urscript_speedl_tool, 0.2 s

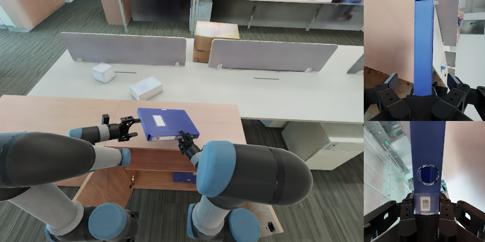R 13 801 537, -54 4 84, -32 91 -25, 34. L -207 724 531, 77 40 50, 31 -91 26, 85. Camera 1757, 2 78 63, 100 -3 0

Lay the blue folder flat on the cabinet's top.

speedl(in_tool([0.000, -0.005, 0.001, 0.00, -0.01, -0.01]), a=5) # right
rq_move(194) # right
speedl(in_tool([-0.001, 0.002, 0.049, -0.01, 0.01, 0.02]), a=5) # left
rq_move(45) # left
